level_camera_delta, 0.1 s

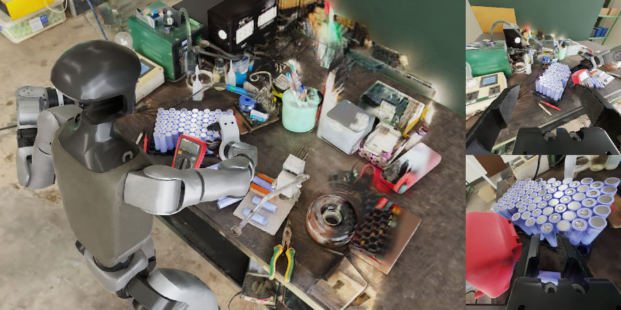R -60 969 860, -52 49 70, 85 28 44, 21. L -334 814 893, 87 25 42, 44 -3 -90, 82. Camera 1030, 0 76 64, 100 0 0

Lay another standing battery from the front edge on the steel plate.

R497501503499501500499 L500500500
